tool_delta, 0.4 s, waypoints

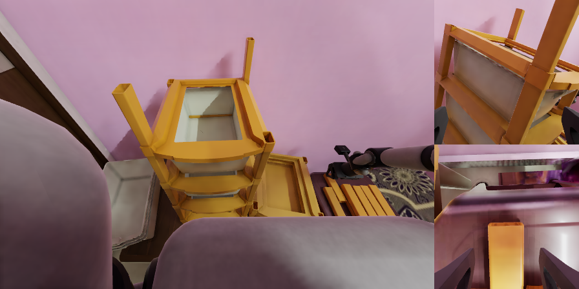R 532 616 390, 2 94 34, 100 -1 -4, 52. L -275 246 174, 66 -14 73, 68 -29 -67, 89. Base. Camera 721, -1 72 69, 100 1 0

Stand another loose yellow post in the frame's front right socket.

R488500527500500499501 L500500500500500500501
